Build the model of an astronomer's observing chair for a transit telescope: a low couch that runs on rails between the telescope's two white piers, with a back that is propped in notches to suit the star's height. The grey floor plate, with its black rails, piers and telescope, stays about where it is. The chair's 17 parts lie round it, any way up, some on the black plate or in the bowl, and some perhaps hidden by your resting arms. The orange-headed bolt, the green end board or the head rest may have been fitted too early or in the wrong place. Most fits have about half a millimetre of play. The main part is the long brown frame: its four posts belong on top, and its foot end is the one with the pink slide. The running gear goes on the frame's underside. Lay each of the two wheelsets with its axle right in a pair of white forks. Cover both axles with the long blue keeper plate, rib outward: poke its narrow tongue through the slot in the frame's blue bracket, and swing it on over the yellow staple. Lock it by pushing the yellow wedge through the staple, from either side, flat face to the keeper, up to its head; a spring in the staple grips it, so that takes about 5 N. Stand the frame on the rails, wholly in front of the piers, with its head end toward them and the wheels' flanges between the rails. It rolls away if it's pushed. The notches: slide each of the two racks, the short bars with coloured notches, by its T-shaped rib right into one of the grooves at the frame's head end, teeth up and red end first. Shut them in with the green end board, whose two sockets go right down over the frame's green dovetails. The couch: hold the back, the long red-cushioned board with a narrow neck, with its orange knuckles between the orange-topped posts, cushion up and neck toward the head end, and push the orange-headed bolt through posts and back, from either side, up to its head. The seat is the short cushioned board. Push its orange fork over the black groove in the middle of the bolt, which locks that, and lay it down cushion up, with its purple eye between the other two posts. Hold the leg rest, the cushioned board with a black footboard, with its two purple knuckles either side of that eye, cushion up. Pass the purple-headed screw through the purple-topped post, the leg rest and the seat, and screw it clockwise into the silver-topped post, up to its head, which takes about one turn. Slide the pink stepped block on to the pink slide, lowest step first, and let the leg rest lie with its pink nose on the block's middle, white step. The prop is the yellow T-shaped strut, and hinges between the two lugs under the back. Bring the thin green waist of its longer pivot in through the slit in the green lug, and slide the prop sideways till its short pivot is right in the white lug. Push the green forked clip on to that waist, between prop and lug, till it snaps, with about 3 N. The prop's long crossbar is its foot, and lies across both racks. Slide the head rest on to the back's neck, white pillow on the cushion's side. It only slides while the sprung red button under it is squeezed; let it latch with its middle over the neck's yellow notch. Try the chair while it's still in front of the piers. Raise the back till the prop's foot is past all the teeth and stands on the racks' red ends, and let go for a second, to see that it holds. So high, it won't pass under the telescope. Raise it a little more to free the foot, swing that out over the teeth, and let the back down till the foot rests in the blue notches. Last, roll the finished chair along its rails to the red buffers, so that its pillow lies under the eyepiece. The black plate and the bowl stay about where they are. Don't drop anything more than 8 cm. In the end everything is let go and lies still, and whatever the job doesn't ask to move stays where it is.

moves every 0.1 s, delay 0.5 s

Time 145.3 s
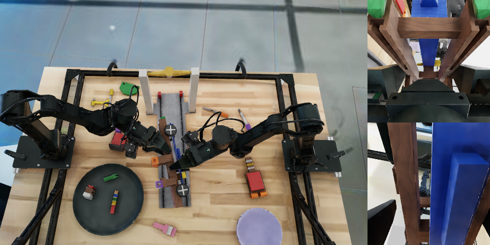C567 R495713302411498455490598515079 L495712314582516446511401487068

R532492502519496506500
R533492501519496506500
R532492501518497506500
R532492502518497506500
R533491502519497506500
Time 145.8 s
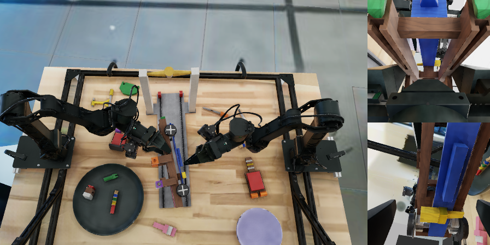C567 R511711306412500452485594529079 L495712314582516446511401487068

R533491502519497507500
R532493502519497506500
R532492502519496506500
R530492502517496506500
R525493502514497505500
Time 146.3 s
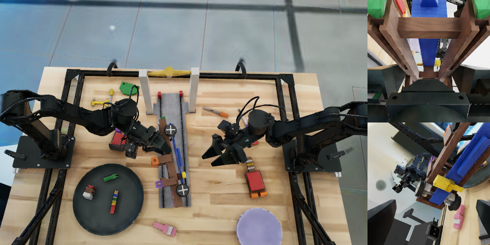C567 R527706306415508448473578556079 L495712314582516446511401487068

R520494501512498504500
R511496501507499503500
R509497500505499502500
R509496501505499502500
R510497501506499502500
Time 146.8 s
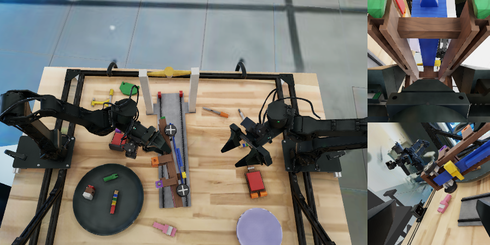C567 R542702307417516446462555574079 L495712314582516446511401487068

R508497500505499502500
R507498500504499501500
R505498501503500501500
R505498501503500501500
R505497500503499501500
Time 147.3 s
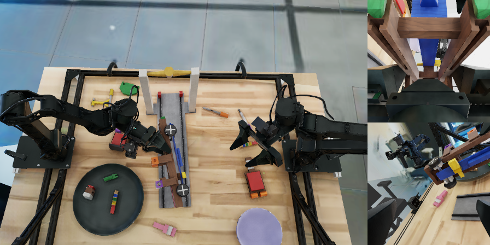C567 R548701307418519446458545579079 L495712314582516446511401487068

R505498500503499501500
R503498500
hold
hold
hold
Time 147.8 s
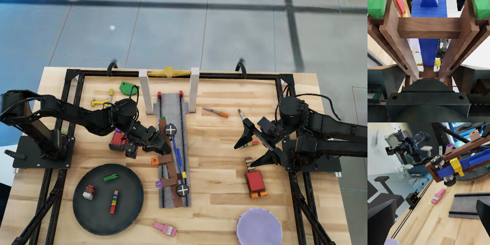C567 R551700307418521446457540581079 L495712314582516446511401487068

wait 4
L501506500499500508490
L501512501497500515490
L501516501495500519490
L502515502495500519490
L502514501495500519490
L501515501496500519490
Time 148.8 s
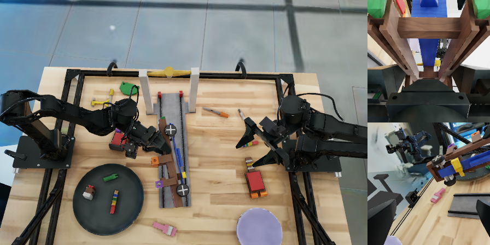C567 R552699307418521446456538581079 L495713314582518445513402487068

L501515501496500519490
L501515502495500519490
L501515501495500519490
L501515501496500519490
L501515501495500519490
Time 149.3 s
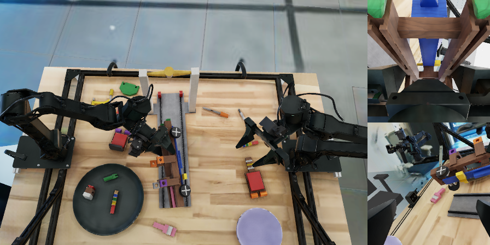C567 R552699307418521446456538581079 L496721315572541444546411494068

L501515501495500519490
L500515502495500519490
L500513501496500518490
L500509500497501512490
L500508499497501511490
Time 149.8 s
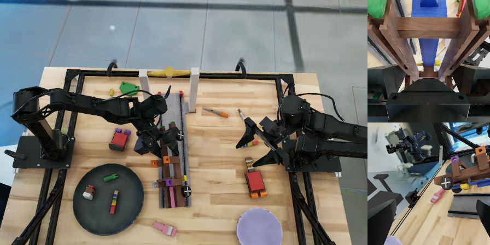C567 R552699307418521446456538581079 L496729316555558441572431499068

L500509500497500512490
L500509500497500512490
L500509500497500511490
L500509500497500511490
L500508500497500510490
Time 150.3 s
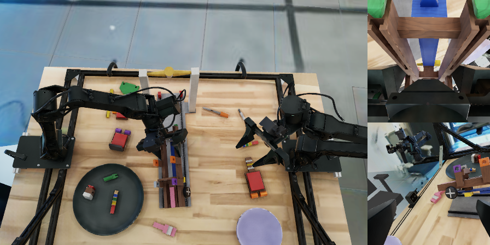C567 R552699307418521446456538581079 L496734317539567437588452502068

L500506500498500509490
L499505500498500508490
L500505500498500508490
L500505500498500507490
L499505500498500507490
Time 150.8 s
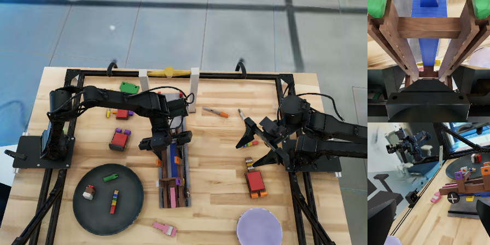C567 R552699307418521446456538581079 L496739317525571434595470504068

L500504500498500506490
L500504500498500506490
L500504500499500506490
L500504500499500506490
L500505500498500507490
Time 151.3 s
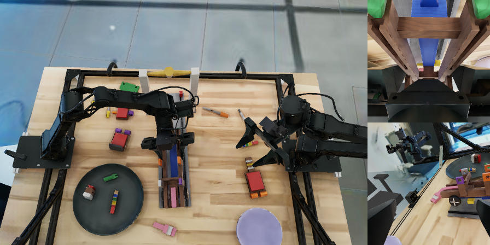C567 R552699307418521446456538581079 L496741317516572432598482505068

L500505500498500507490
L499505500498500507490
L499503499498500506490
L499502499499500504490
hold
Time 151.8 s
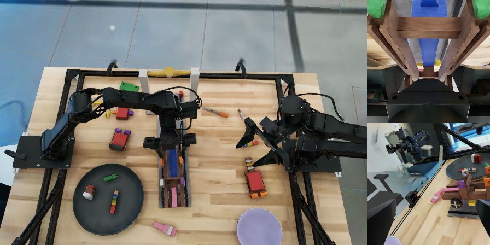C567 R552699307418521446456538581079 L497744318509572431600493505068

hold
hold
hold
hold
hold
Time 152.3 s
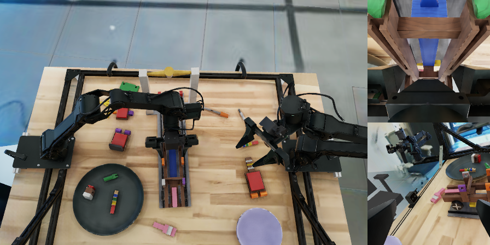C567 R552699307418521446456538581079 L496745318503571430600501505068

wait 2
L501502500
L501504500499500500490
L501505500
L501504500498500499490
L501502500
L500501500
L500502500
L500504500
L500503501
L500503500
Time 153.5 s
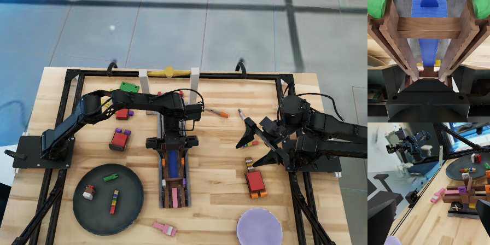C567 R552699307418521446456538581079 L497747318503569428600501506068

L500503500
L500503500
hold
hold
hold
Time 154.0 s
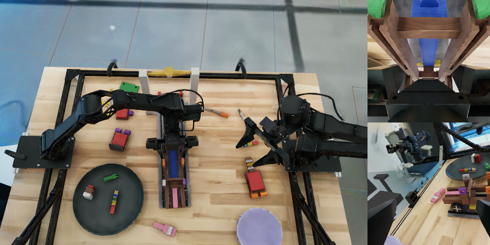C567 R552699307418521446456538581079 L497748318504569428600501506068

hold
L500500500500500500514
L500501499500501500513
L500501500500500500511
hold
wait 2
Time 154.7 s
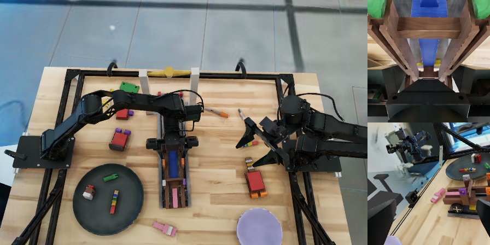C567 R552699307418521446456538581079 L497748317503569428600501506068

hold
hold
hold
hold
hold
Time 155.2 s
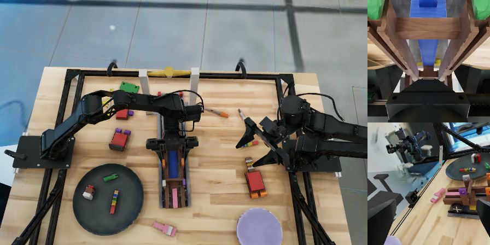C567 R552699307418521446456538581079 L497749317503569428600501505079

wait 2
L499496505
L499491509
L499489511
L499489510
L500493506
L498492504502498501500
L495490503503496503500
L495487503504495503500
L496491502502496502500
L495493497502496502500
